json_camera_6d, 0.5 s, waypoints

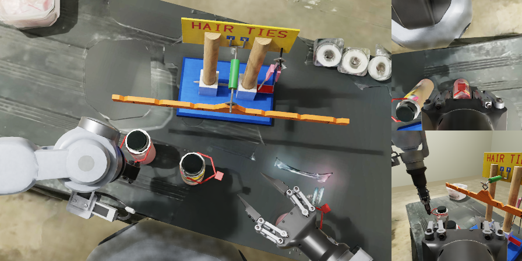R 104 103 863, -67 -61 44, 72 -67 16, 58. L -145 75 984, 4 11 99, -93 -36 8, 31. Camera 1134, 0 -22 -98
{"right": {"position": [0.104, 0.103, 0.863], "rotation": [-0.197, -0.423, -0.884, 0.720, -0.674, 0.162], "gripper": 0.058}, "left": {"position": [-0.145, 0.075, 0.984], "rotation": [-0.371, 0.925, -0.086, -0.928, -0.365, 0.081], "gripper": 0.031}}

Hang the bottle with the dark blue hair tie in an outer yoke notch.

{"right": {"position": [0.104, 0.104, 0.863], "rotation": [-0.196, -0.423, -0.885, 0.720, -0.675, 0.162], "gripper": 0.058}, "left": {"position": [-0.145, 0.077, 0.987], "rotation": [-0.371, 0.924, -0.087, -0.927, -0.365, 0.081], "gripper": 0.000}}
